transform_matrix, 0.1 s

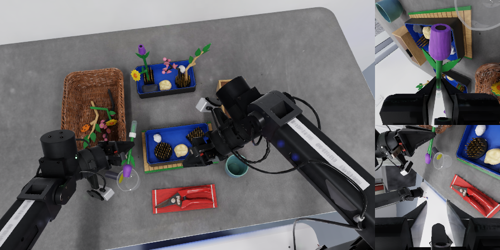R 274 -25 208, -21 73 -65, 24 -61 -75, 30. L 359 125 134, 43 -70 -57, 31 70 -64, 7. Camera 161 0 743, 36 -5 -93, -13 -99 0
right matrix: 0.946 0.244 -0.213 0.274 0.320 -0.610 0.725 -0.025 0.048 -0.754 -0.655 0.208; gripper: 0.030
left matrix: -0.848 0.308 0.431 0.359 -0.102 0.703 -0.704 0.125 -0.520 -0.640 -0.565 0.134; gripper: 0.007

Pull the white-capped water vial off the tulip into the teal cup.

right matrix: 0.953 0.215 -0.212 0.270 0.298 -0.560 0.773 -0.023 0.047 -0.800 -0.598 0.218
left matrix: -0.815 0.412 0.408 0.338 -0.063 0.636 -0.769 0.108 -0.576 -0.652 -0.492 0.143; gripper: 0.000
